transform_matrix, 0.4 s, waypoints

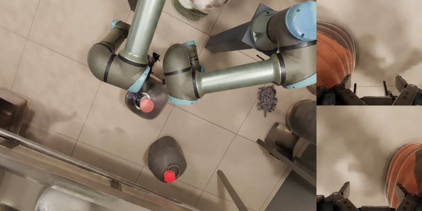R -343 -63 123, -8 20 -98, -100 3 8, 87. L -330 28 187, -5 -44 -90, 100 -7 -3, 87. Camera -314 85 1531, -18 -14 -97, 43 -90 5
right matrix: -0.045 -0.996 -0.076 -0.343 -0.980 0.029 0.195 -0.063 -0.192 0.084 -0.978 0.123; gripper: 0.087
left matrix: 0.049 0.997 -0.053 -0.330 0.898 -0.067 -0.436 0.028 -0.438 -0.027 -0.898 0.187; gripper: 0.087

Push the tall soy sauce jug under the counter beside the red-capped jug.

right matrix: -0.044 -0.994 -0.100 -0.343 -0.977 0.022 0.210 -0.063 -0.207 0.107 -0.972 0.123; gripper: 0.088
left matrix: 0.038 0.996 -0.076 -0.324 0.897 -0.067 -0.437 0.029 -0.441 -0.052 -0.896 0.184
